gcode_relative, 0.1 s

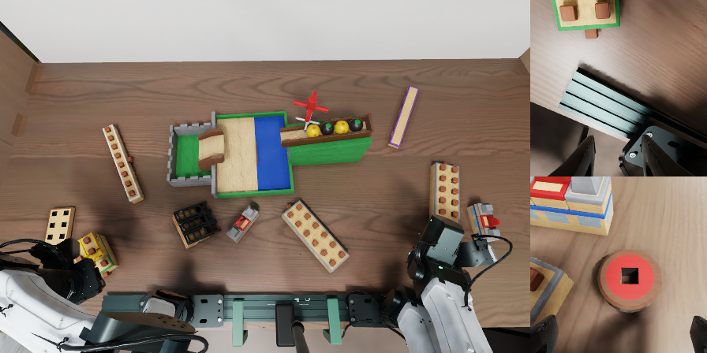R 129 -416 49, 15 -75 -64, -98 -19 -1, 77. L 56 410 145, -1 -1 -100, 52 -86 1, 29. Camera 60 37 806, 34 2 -94, 0 -100 -2

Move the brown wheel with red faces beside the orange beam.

T1 G91 G1 X-0.2 Y-0.3 Z-0.4 A0.0 B0.0 C0.0 S78.2
T2 G91 G1 X0.0 Y0.0 Z0.0 A0.0 B0.0 C0.0 S28.0
